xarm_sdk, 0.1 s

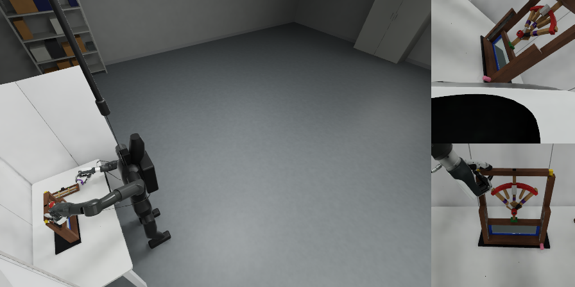R 405 -261 164, 54 80 -26, 67 -21 72, 44, tips -61 120 175, -55 187 167, -41 122 106, -58 127 97, -85 124 93. L 580 92 356, 68 -73 -2, 1 4 -100, 17, tips -6 134 183, -6 171 179, 5 124 115, 24 130 113, 45 130 116. Camera -29 1224 1692, -37 -59 -72, -84 53 0
right.set_servo_cartesian([404.5, -260.7, 164.0, 110.1, -40.3, 132.9])
right.set_gripper_position(385)
right.move_thumb(-61.0, 120.2, 174.8)
right.move_index(-55.1, 186.7, 166.8)
right.move_middle(-40.7, 121.9, 105.7)
right.move_ring(-58.5, 127.2, 97.2)
right.move_little(-85.2, 123.8, 92.6)
left.set_servo_cartesian([579.9, 91.8, 355.8, -91.2, 1.6, -136.8])
left.set_gripper_position(150)
left.move_thumb(-6.2, 133.6, 183.4)
left.move_index(-5.8, 171.0, 178.8)
left.move_middle(4.7, 123.7, 114.6)
left.move_ring(23.5, 129.6, 112.7)
left.move_little(44.6, 130.3, 116.5)

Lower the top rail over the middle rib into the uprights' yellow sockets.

right.set_servo_cartesian([404.5, -260.7, 164.0, 110.2, -40.2, 132.9])
right.set_gripper_position(443)
right.move_thumb(-60.8, 120.9, 174.7)
right.move_index(-55.0, 186.3, 166.8)
left.set_servo_cartesian([579.1, 90.0, 356.7, -91.1, 1.6, -137.1])
left.set_gripper_position(0)
left.move_thumb(-6.2, 133.3, 183.5)
left.move_index(-5.8, 170.9, 178.8)
